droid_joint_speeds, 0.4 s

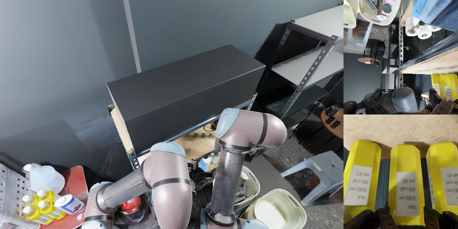R joints 76 -49 115 -220 -55 -14, 730 -195 133, 86 37 -35, -39 92 1, 54. L joints 6 -44 135 -248 -51 -15, 349 -191 82, 69 -65 -31, 69 73 0, 87. Camera -80 -4 989, 66 1 -75, -1 -100 -2

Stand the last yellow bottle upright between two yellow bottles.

[0.01, 0.02, -0.02, -0.01, -0.01, 0.00, 0.84, 0.00, 0.00, 0.00, 0.00, 0.00, 0.00, 0.00]
